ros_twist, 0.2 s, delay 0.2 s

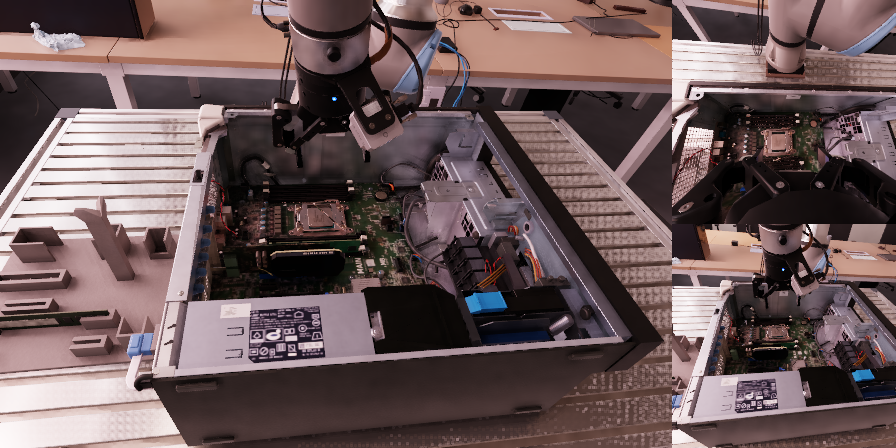R 332 -21 157, -26 11 -96, 3 99 10, 87. Camera 770 -91 483, -69 13 -72, 11 99 7

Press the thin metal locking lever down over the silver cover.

twist: {linear: {x: 0.000, y: 0.000, z: 0.000}, angular: {x: 0.00, y: 0.00, z: 0.00}}
gripper: {position: 0.088}
